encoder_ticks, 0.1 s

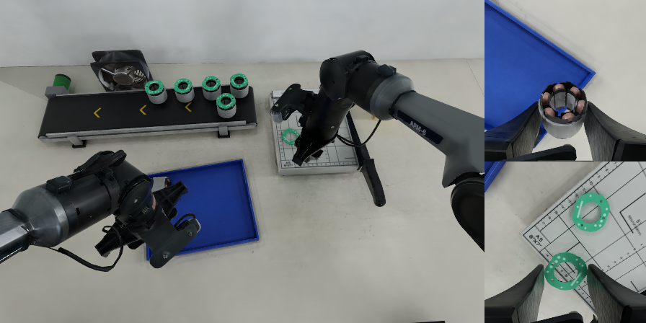R joints 20 120 -91 3 63 -33, 395 -146 47, 1 3 -100, 78 -62 -1, 43. L joints -34 96 -50 7 50 102, 237 169 46, 3 8 -100, -66 75 4, 43. Camera 89 9 589, 46 -2 -89, -4 -100 0
2280,3418,1010,2086,2767,1672,43,1666,3136,1475,2124,2617,3210,43

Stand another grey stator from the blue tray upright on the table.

2277,3418,1007,2084,2772,1675,35,1673,3122,1460,2108,2631,3229,37
